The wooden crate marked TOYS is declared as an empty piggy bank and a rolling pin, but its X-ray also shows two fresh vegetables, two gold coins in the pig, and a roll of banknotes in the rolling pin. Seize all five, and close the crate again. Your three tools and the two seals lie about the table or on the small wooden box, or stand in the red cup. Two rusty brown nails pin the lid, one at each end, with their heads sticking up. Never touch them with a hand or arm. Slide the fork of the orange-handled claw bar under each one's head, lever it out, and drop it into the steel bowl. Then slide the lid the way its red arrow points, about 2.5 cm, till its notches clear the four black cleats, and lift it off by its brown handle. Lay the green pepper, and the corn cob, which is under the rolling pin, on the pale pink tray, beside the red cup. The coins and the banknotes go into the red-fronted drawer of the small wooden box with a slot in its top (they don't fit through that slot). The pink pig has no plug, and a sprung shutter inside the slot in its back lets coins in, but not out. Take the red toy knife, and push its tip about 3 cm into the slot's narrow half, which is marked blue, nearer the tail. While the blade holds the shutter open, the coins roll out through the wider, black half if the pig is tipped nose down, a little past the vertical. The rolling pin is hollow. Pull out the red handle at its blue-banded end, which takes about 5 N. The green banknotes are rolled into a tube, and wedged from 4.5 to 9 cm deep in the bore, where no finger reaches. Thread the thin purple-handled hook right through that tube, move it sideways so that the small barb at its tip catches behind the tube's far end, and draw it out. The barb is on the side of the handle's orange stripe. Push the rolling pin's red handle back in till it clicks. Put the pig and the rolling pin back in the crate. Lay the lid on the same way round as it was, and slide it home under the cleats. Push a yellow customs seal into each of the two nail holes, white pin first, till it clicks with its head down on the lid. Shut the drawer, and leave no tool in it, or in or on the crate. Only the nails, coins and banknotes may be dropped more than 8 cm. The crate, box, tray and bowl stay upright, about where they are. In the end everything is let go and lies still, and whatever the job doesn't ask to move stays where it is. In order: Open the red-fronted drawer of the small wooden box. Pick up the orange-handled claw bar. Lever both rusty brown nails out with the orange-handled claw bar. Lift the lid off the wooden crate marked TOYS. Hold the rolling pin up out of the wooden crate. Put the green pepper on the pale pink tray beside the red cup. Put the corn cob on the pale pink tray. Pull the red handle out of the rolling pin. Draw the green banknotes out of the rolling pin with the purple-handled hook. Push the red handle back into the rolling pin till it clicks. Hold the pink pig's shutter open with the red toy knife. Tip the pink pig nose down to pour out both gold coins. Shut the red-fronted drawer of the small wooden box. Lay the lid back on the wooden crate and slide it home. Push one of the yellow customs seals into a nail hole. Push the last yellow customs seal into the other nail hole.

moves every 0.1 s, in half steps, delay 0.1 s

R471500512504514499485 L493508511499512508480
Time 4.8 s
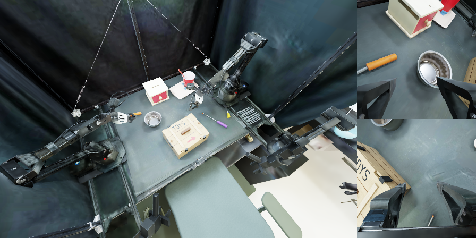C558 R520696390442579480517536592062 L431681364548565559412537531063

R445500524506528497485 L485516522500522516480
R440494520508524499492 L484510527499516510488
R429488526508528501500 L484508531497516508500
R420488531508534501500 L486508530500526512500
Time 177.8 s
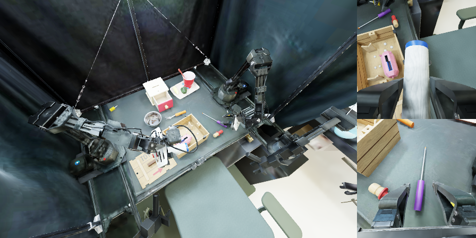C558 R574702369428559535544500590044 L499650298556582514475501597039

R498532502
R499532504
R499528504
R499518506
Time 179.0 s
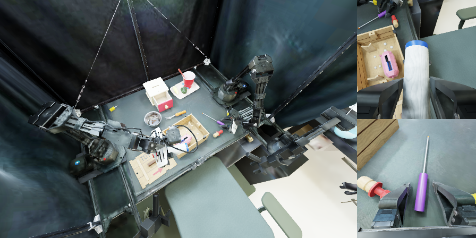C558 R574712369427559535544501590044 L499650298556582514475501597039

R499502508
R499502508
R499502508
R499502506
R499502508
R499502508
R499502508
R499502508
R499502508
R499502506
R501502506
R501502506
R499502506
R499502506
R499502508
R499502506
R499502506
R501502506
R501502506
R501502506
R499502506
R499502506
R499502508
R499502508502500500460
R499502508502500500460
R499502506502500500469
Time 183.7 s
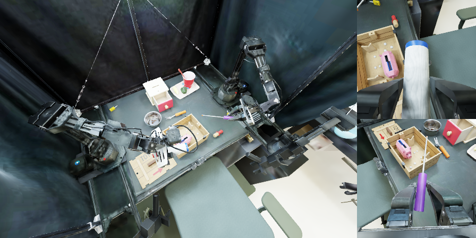C558 R569662347419559495494499600019 L499650298556582514475501597039

R474428399496474503490
R475452407496482503490
R478464412496486501490
R476474413496490501490
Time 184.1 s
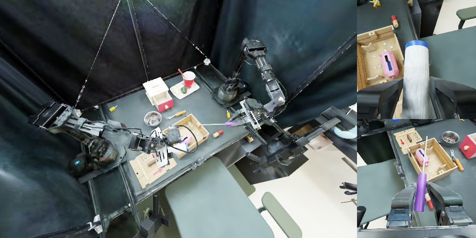C558 R564652330421559484479499598019 L499650298556582514475501597039

R474482419496494501490
R478488426496494501490
R484488446496496501490
R479488463
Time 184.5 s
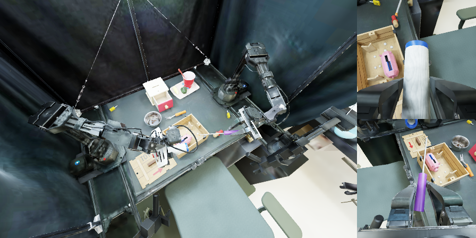C558 R560651318421559481476499597019 L499650298556582514475501597039

R474488473
R471488478
R479486483
R486486486
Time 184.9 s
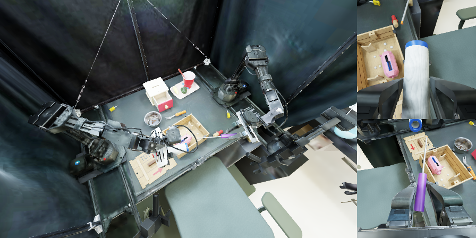C558 R556651314421559482477499597019 L499650298556582514475501597039

R486486488
R484488488
R482488488
R482486488
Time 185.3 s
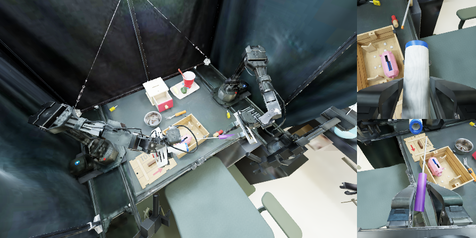C558 R553651314421559482476499597018 L499650298556582514475501597039

R484486488
R492486489
R497484490
R501486490
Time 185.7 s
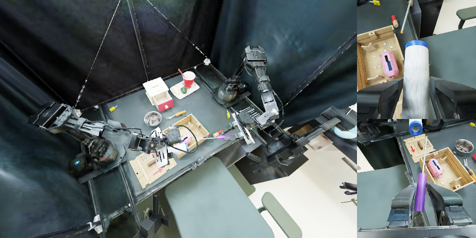C558 R551651313421559482477499597018 L499650298556582514475501597039

R501486490
R499486492
R499486494
R499486492
R499486492
R499488492
R499486492
R499486492
R501486492
R499486494
R501486492
R499488494
R499488496
R501488494
R499490496
R499488496
R499488496
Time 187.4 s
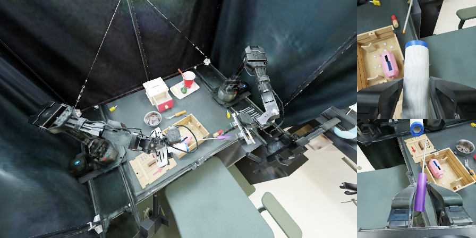C558 R551651312421559481476500597018 L499650298556582514475501597039

R499490496
R499490496
R499490496
R499488496
R499490496
R497490496496490503490
R496490499496484503490
R492492503498480502490
R490494503498480502490
R490498503498482502490
